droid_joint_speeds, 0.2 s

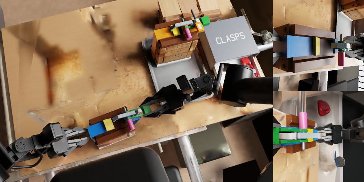R joints -71 -61 127 -93 -54 -41 38, 308 -126 96, -8 96 -27, 100 8 -1, 26. L joints -37 72 -76 -127 37 15 -23, 286 89 77, 8 -79 -61, -99 -10 0, 18. Camera 118 -40 932, 30 -8 -95, -27 -96 0

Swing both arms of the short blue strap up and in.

[-0.67, -0.27, 0.11, -0.86, 0.35, 1.15, -0.32, 1.00, 0.00, 0.00, 0.00, 0.00, 0.00, 0.00, 0.00, 0.84]
